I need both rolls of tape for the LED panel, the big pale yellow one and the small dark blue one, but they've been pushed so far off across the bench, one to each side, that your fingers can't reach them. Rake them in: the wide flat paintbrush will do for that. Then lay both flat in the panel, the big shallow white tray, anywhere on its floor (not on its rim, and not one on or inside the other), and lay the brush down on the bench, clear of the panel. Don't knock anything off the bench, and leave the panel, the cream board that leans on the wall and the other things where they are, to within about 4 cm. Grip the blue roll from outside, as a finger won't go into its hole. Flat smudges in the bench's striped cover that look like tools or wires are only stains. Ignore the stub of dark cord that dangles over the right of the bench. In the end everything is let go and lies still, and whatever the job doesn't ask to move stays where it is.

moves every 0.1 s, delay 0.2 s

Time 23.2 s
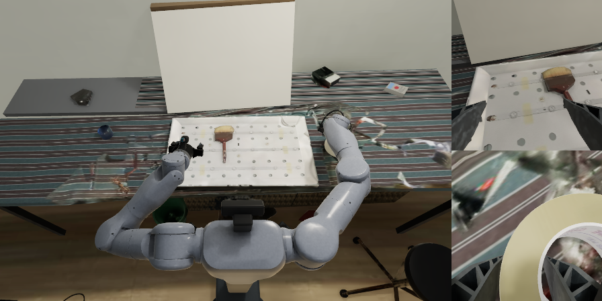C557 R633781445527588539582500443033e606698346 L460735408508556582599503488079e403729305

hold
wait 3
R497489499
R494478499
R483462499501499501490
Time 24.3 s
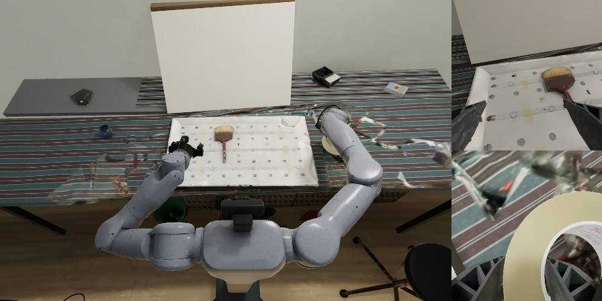C557 R624768442526589538584498446031e611691342 L460735408508556582599503488079e403729305

R436494492501490500490
R436495492501490500490
R434495493501489500490
R432496492501489500490
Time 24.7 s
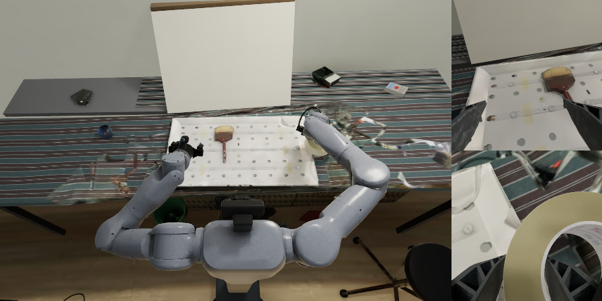C557 R598766437520589541590499457031e613688340 L460735408508556582599503488079e403729305

R433496492501490500490
R437502493501491500490
R442508494501491500490
R463520496500494500490
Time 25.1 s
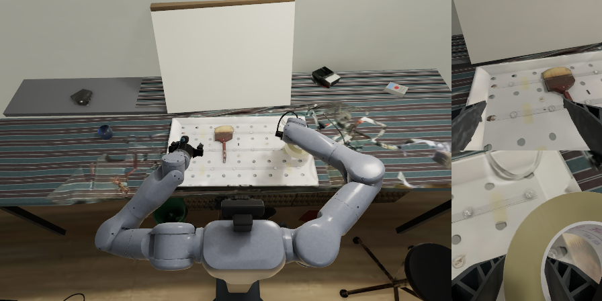C557 R572767432514589544595500469031e609688343 L460735408508556582599503488079e403729305

R480527499
R495523500
R498517501
R501507503501500499523
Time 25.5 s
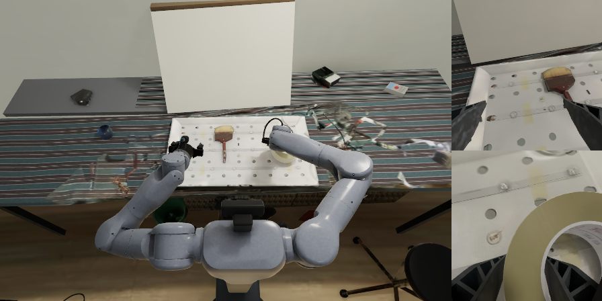C557 R559774430511589545597501475031e604690348 L460735408508556582599503488079e403729305

R501503501500500499522
R501501501500501500518
hold
hold
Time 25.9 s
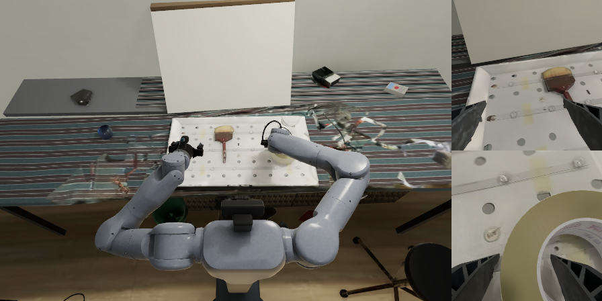C557 R559778430512588545597500475051e603692349 L460735408508556582599503488079e403730305

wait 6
R499490496 L509508500500499500494
R498481491 L518516500500498500494
R499468486 L536529498499497498486e518517518
R502461481 L547538498499495498488e528524522
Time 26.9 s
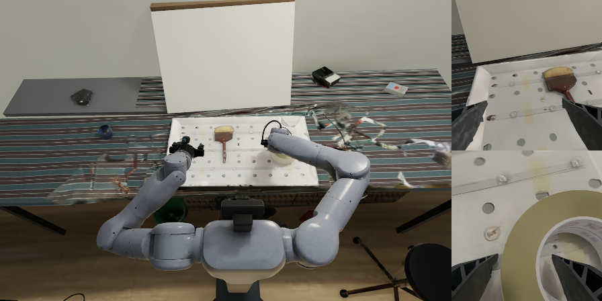C557 R559776429512589545597500475053e604691348 L462737408506556582599503490075e405732307

R522461483 L554544497499496499482
R542466485 L557545497499496498487
R555471486 L550541497498496498486
R555473486 L543535497498497498491
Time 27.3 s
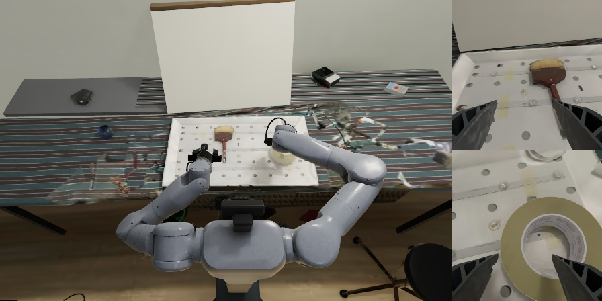C557 R563762422511589545597500476053e611686340 L479752409500556583600502499054e417742314

R547478488 L530524498499498499492
R539481491 L521517498
R527487493 L509507500e515510495
R519491495 L503502500e511509493
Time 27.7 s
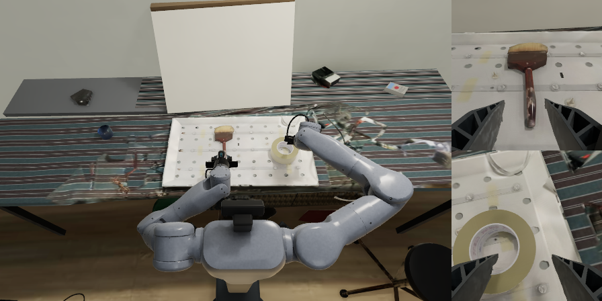C557 R583753417512589545597500475053e622684326 L493765408497557582600500503040e430751317

R508495497
R503497499
hold
hold
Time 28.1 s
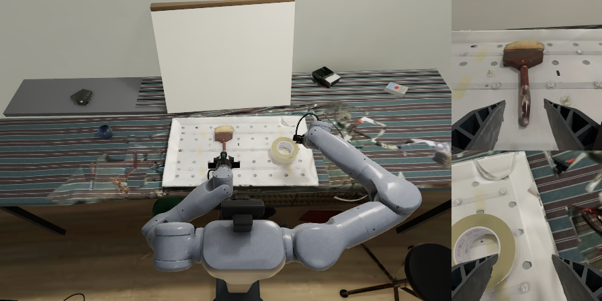C557 R590750416512588545597500474053e625685321 L495766408498557582600500503039e433753316

hold
L500511511
L500520519
L499517516
L500514513500499500494
L500513512500499500494e506503500
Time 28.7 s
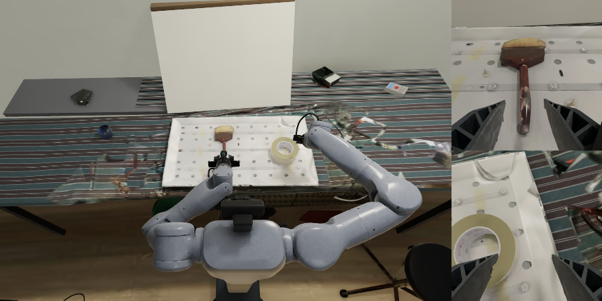C557 R590750416512588545597500475053e625685321 L495771413498557582600500503039e434753317

L500513510e506503500
L500511508
L500506505
L500505503
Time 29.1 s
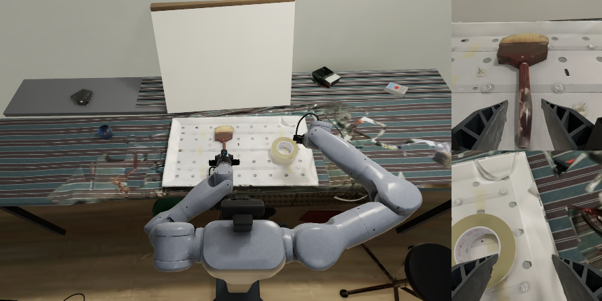C557 R590750416512588545597500475053e625685321 L495776417497557582600500504034e436753317

L501506503
L500506502
L500505502
L500505502
